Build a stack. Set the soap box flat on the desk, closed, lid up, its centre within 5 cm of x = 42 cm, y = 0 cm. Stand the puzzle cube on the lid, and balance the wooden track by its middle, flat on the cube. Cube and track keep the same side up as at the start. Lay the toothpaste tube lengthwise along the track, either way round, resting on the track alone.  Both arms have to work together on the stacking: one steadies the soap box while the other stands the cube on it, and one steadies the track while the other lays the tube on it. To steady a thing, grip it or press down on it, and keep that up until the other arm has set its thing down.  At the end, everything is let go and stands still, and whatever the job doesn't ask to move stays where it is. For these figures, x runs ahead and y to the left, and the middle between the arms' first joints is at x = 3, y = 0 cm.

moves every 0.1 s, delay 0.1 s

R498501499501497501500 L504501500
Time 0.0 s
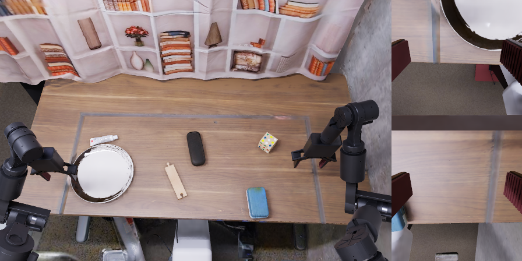C562 R612794363502600499600498497087e637761317 L385793350501600498600499501087e358765311

R496501498501494502500 L508501500501499501500
R490504495502481502500 L526506500504497501500e499499499
R485507493504470502500e523497489 L543509499507496501500e503501499
R481509491505462502500e530495484 L554513497507497501500
R481510489506457502500 L559514498508496501500
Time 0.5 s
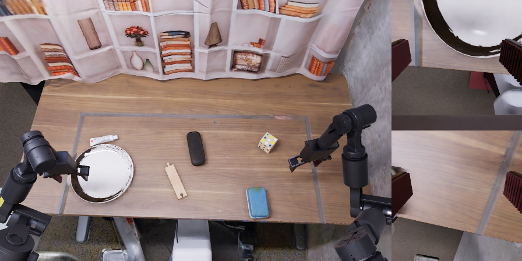C562 R607796362498600505595500530087e641761313 L397797350500600505600500508087e361766311

R480510489506457504500 L563515498509496501500
R479510488505457505500 L564515498509496501500e535508505
R479510489503458506500 L564514498508496501500e538506506
R479511489502458507500 L562514498508496502500
R480510489501459508500 L563514498508495502500
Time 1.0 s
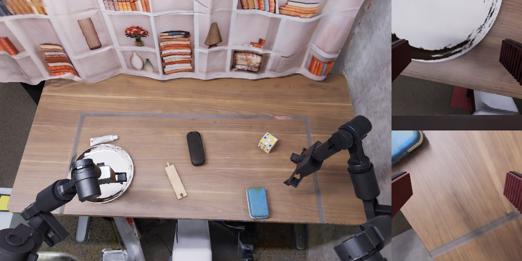C562 R596801358484598509541499591087e652760306 L428805349496598520598500519087e379771312

R480510488500459507500 L563514498509495502500
R479510489499458507500 L563514498509495503500
R479510489497458507500 L563514498508495503500
R479509489496459507500 L564513498508495503500
R479508489495458507500 L563513498508495503500
